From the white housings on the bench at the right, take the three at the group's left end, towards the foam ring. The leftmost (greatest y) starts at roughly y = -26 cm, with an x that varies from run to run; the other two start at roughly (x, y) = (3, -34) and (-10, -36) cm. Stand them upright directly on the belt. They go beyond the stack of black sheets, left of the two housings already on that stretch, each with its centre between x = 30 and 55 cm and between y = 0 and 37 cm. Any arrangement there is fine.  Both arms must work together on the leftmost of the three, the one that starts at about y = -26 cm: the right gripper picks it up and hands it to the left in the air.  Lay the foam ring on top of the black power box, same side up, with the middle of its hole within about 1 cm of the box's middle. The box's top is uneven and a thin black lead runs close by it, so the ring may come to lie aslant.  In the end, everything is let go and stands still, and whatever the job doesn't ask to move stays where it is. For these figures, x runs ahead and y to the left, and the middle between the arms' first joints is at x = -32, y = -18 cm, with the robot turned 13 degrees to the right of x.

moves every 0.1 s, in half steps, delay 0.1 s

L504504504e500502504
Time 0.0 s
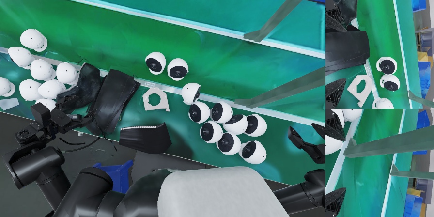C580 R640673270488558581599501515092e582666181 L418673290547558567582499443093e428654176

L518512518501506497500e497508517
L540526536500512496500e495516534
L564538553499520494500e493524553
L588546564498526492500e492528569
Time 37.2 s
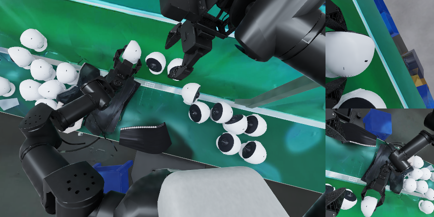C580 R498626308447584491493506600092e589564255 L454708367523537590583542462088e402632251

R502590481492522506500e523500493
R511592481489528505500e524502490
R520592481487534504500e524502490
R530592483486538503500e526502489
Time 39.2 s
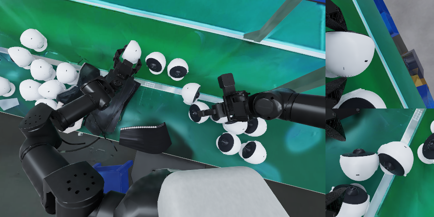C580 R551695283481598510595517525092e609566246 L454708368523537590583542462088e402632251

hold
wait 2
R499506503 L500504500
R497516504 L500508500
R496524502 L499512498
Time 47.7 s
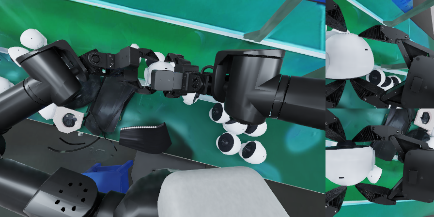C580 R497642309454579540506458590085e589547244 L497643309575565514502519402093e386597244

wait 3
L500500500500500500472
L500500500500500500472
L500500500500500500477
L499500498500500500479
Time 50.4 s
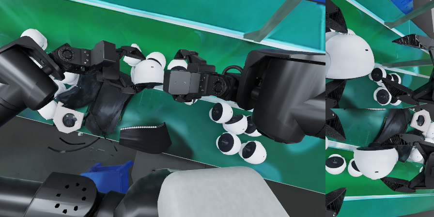C580 R504628304453578541507457590092e599543235 L486633306574565513502518402088e382587233

R504508494 L499496503
R505510493
R505510493
R504508494
R504508494
R504508494
R504508494
R504508494
R504508494
R503506496
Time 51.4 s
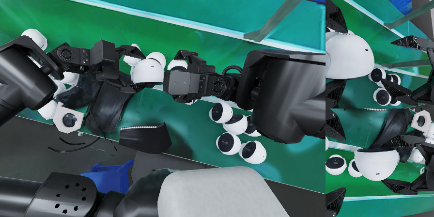C580 R504629303453578541507457590092e599543235 L486633307575565514502519402088e382587233

R504504498
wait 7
L501498506499500498490e502502504
L501492524500496496490e503508510
L501488547499492489490e505516520
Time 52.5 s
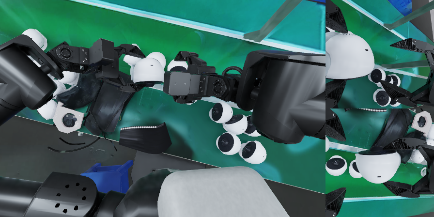C580 R504629303454579540507458590092e599543235 L486632308575564515503519402088e383588233

L500484572501488484490e508524530
L497484593499484480490e512534537
L490486610499482476490e515542544
L482488625497478472490e519550547
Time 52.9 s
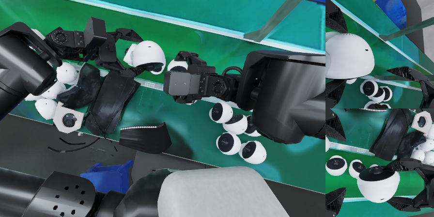C580 R504629303454579540507458590092e599543235 L485628324580555522514519403088e384593239

L468500637495472471490e522562545
L454514641493466468490e527572540
L438534640492462466490e530576534
L421562633487460466490e534580528
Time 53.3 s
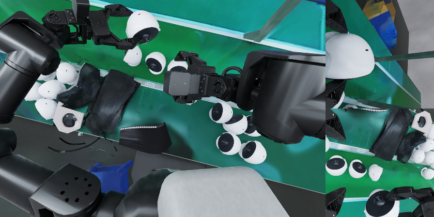C580 R504629303454579540507458590092e599543235 L477628351584539538537511408088e389605247

L405588623483458466490e536582522
L391618608479454468490e538584514
L381644584477452471490e540584504
L378664556476454474490e540582496
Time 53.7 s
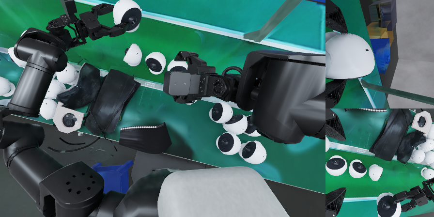C580 R504629303454579540507458590092e599543235 L457647375576526560564491424087e396620251

L380678529475456477490e539576489
L387686503474458479490e538568486
L399680481474460484490e533560481
L415664464476466487490e530552480
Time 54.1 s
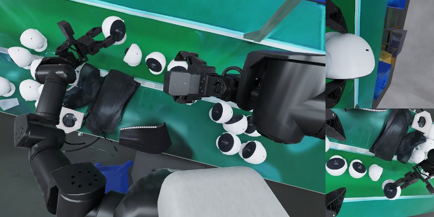C580 R504629303454579540507458590092e599543235 L433681380558528576581469450087e403634249

L433636460479474490490e525542483
L453604463485480492490e521530487
L474560475491488496490e512518492
L492524488496496497490e504508496
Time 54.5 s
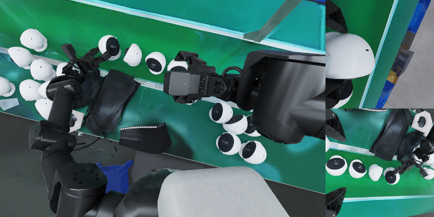C580 R504629303454579540507458590092e599543235 L420706373546535582586460469087e408642246

L501504497
L504500500
L507500501
L506500499
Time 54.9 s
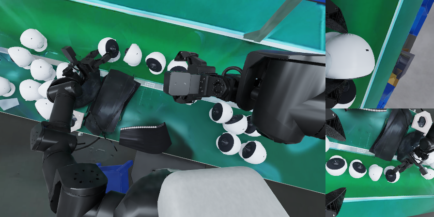C580 R504629303454579540507458590092e599543235 L419708373545535582586459470087e408643246

L506500499
L506500499
L506500499
L506500499
L506500499
L506500499
L504500500
hold
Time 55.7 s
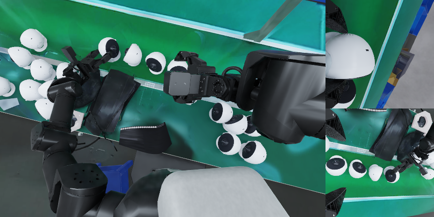C580 R504629303454579540507458590092e599543235 L419707373545535582586459470087e408643246

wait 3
R496500500501502502500e499502503
R483504502499504507500e500508509
R466510504497506517500e500518518
R451514509496510527500e501528529
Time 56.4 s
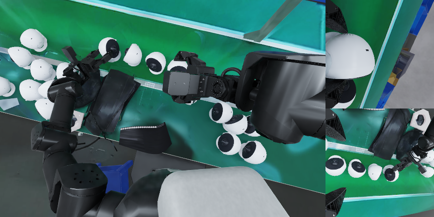C580 R501629303450576542511458590092e599545237 L420708373546535582586458470087e409643246

R448518517493516530500e500540536
R447522524491524536500e501550542
R449524532488532539500e500558545
R462532539485540541500e500566545
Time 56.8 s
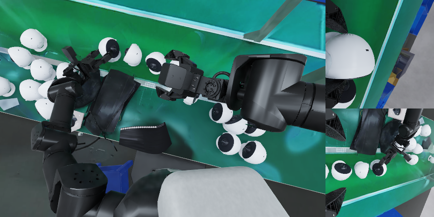C580 R492632308441566547532466588092e599552243 L420708373546535582586458470087e409643246

R478540549482548540500e500574545
R500556554478556536500e499580543
R523574555474562533500e497586539
R545594549470568526500e496588533
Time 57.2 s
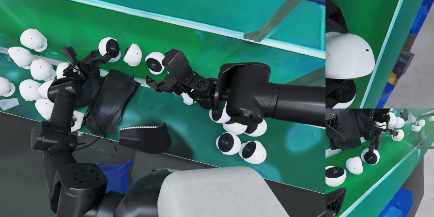C580 R490640321446555564573494568092e599568252 L420708373546535582586458470087e409643246

R569618535466572517500e495590530
R580632513465570511500e494590523
R591642490462570504500e495588516
R597648465459566498500e492586511
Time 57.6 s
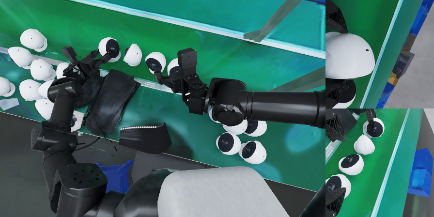C580 R507665325477568570597511521092e598585256 L420708373546535582586458470087e409643246

R591638445460560496500e494578505
R587626432462554492500e492570502
R573608423465546488500e491562500
R559588426470536488500e493550499
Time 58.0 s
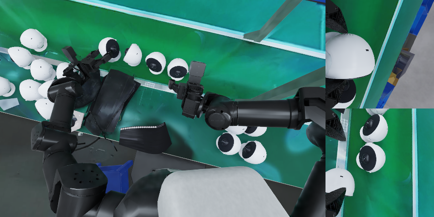C580 R524687315504583555598507483092e597597257 L420708373546535582586458470087e409643246

R540562442477526494500e495536498
R522536464487516496500e497522499
R508516485495506498500e497512499
R500506496
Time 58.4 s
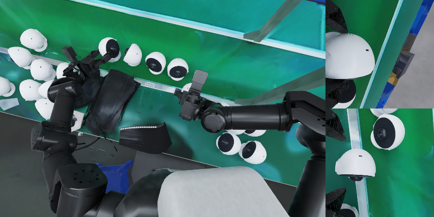C580 R531697305516589542594499467092e596603257 L420708373546535582586458470087e409643246

hold
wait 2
R501508502 L500504500
R503516505 L500508500
R504522507502500499500 L499512498
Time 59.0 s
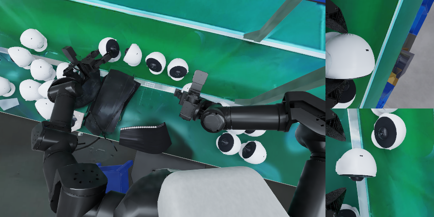C580 R531698306516590542594499467092e596604257 L420708373546535582586458470087e409643246

R504526507504500498500 L499512498
R501528506505500497500 L499512498498500501490
R501530506 L500512500
R502530504504500498500 L500514500
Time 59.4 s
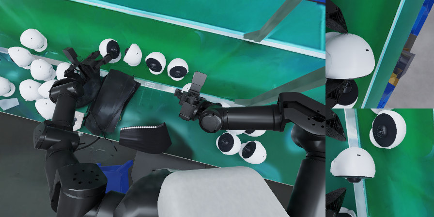C580 R532703307516588544594499467092e595607257 L420710372546535582586458470087e410643247

R504526509 L500514500
R504526509 L500514500
R505526511 L500512500
R505526511 L500512500
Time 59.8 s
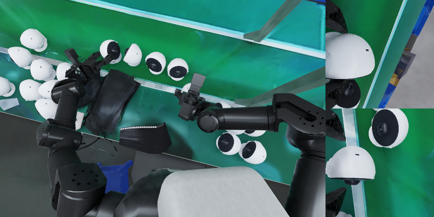C580 R532708309517587545594499467092e593610257 L420713372546536581586458470087e412644249

R504526512 L500514500
R504524512 L500512500
R504526509e501524493 L500510500
R504522507e503526492 L500506500
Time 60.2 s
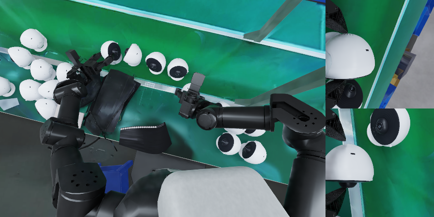C580 R533713312517587546594499467092e592612257 L420715372546536581586458470087e414644251

R504518507
R504510507 L500502500498500501514
R501506506 L500502500498500501506
R499504503 L500500500500500500505
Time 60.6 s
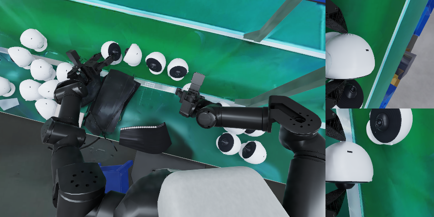C580 R534716313517588545594499467092e592616256 L420715373546536581586458470089e415644252

Re505514493 L497502499
R499502498503500501487e505514493 L496504497
R500502500501500502487 L498506496
R499500498500500500489 L500506496
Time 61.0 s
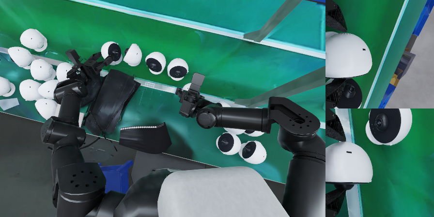C580 R534717313517587546594499467090e592617255 L420715373546535582586458470092e415644252

R499500498500500500490 L500506496
R499500498500500500490 L498508496
R499492498 L489498487
R499484498 L482488478
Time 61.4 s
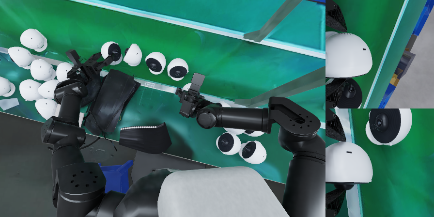C580 R534717313517587546594499467090e593616255 L420714373546535582585458470092e413644249

R499468503500490500490 L466474459
R499454507503482501490 L458464447
R499442512504472503490 L466454436499506507500
R496440509504464503490 L482446433500512509500
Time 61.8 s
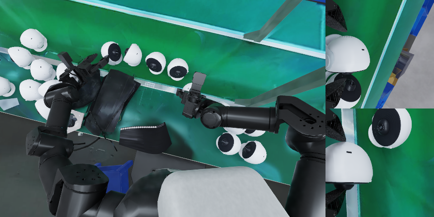C580 R533710312510588547598500480090e598611255 L414706364546535582586458469092e402640239

R498438510505462502490e546446488 L521444438502520513500
R497438508505462502490e542446486 L549446446504526516500
R495438507504462503490 L567446451505528515500
R493436513504462503490 L566448454505526515500
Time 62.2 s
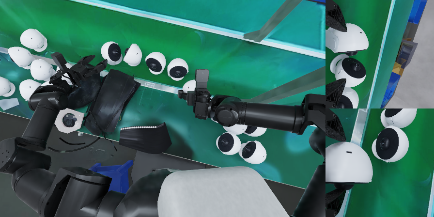C580 R533701312497587548600501505090e605602253 L420695355554536576583466456092e392632229

R492436511505462502490 L569448454506526517500
R489436510505462502490 L569446454506526517500
R484438508504462500490 L569446454505526515500
R483438511504462500490 L570446456505526515500
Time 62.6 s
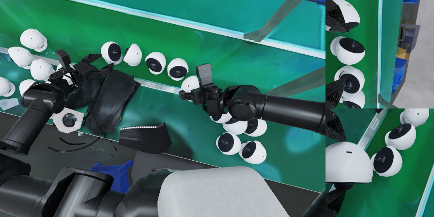C580 R530691311481587546594503533090e610590251 L434683346564538567577477440092e386620225

R482436513505462502490 L570446456506526517500
R482434513506462504490 L570446456506526517500
R479436513506462504490 L569444459505526515500
R477436512505464502490 L569442459507526514500
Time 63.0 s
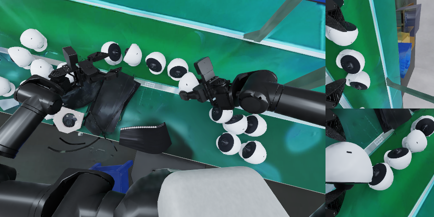C580 R525679311465586538579505561090e610580249 L450670337571544555565489425092e383612223

R475436513505464502490 L567440460507526514500
R472434512505462502490 L567442460507526514500
R474436511505462502490 L569440459507526514500
R471436510505462502490 L571442458507526514500
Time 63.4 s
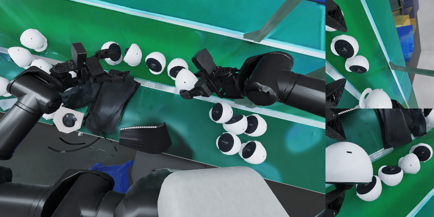C580 R521670311456585529562505579090e608573249 L462660330576547545552497415092e382610223

R472438507505462502490 L570442461508526516500
R472438507504462503490 L568440462510526515500
R472438507504462503490 L570440461510526515500
R471438510506462504490 L570442461508526516500
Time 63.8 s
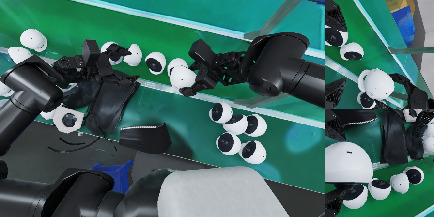C580 R516659310448584516537505593090e604568249 L476648321578553533536506407092e382605227

R469438509506460504490 L570440461508526516500
R470440506504460503490 L568440462508526516500
R471444505504462503490 L561448465508526516500
R477450507506462504490 L554454469510526515500
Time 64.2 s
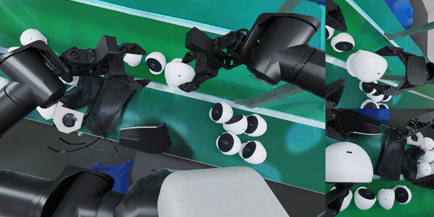C580 R511649310444583501508505600090e599564250 L490636313578559522517513402092e383596236

R483462506504470503490 L536470478507520514500
R487474506503476501490 L524480486505516511500
R491486504503488501490 L509492496504508507500
R496496504 L502498504
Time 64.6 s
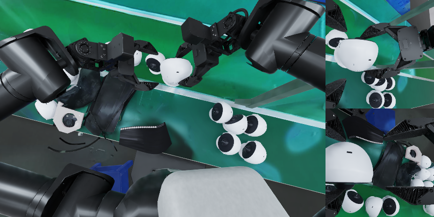C580 R508642310444583491488503599090e595564252 L497630308575564514503518402092e386587243

L497504504
L497504504
L497504504
L497504504
L496504502
L496504502
L498504501
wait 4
R492490497
R482480496
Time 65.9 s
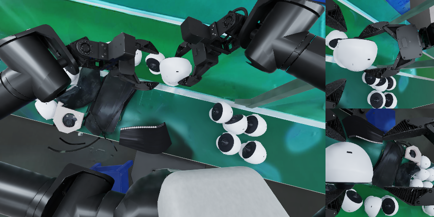C580 R507642310444582491488503599090e595564252 L497630309575565514502519402092e386586244

R472470494
R468466494
R466466495
R467466496
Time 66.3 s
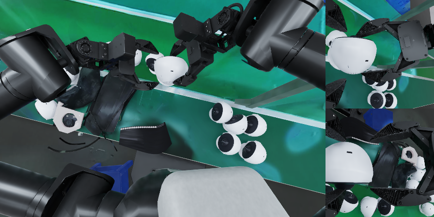C580 R501636309444582491488503599090e591561253 L497630309575565514502519402092e386586244

R474472497
R479478497e493500504
R487486497e499506503
R487490496
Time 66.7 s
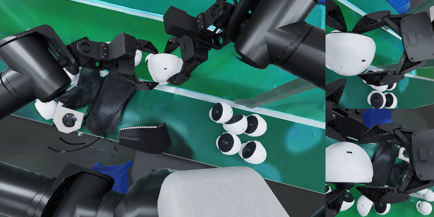C580 R497632309444583492488502599090e589559253 L497630309575565514502519402092e386586244

R495496498
hold
hold
hold
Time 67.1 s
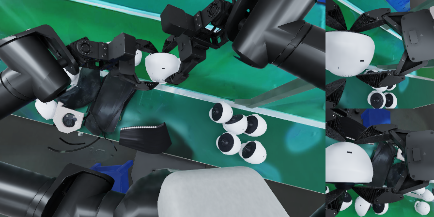C580 R496631308444582491488502599090e588560253 L497630309575565514502519402092e386586244

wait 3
L500500500500500500473
L500500500500500500473
L500500500500500500477
L500500500500500500478
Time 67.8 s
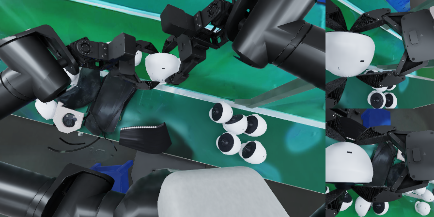C580 R496631308444582491488502599090e588560253 L497630309575565514502519402088e386586244

L500500500500500500478
L500500500500500500478
R499500498500500500514
R500498500
L500498500
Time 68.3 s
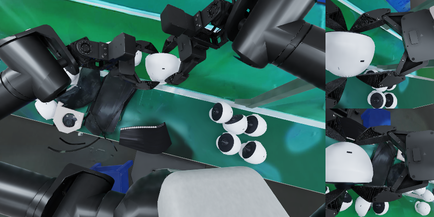C580 R496631308444582491488502599090e588560253 L497630309575565514502519402088e386586244

L501496502
R504498500 L496492500
R509494500 L493488499
R529464504e520494490 L467464496
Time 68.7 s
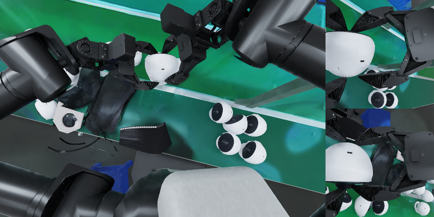C580 R496630308444582491488502599091e589559253 L497631308574566514502518402088e386587243

R546438506e527484482 L445442492
R538436510 L449438496
R531450509 L462450496
R518478504 L481470498
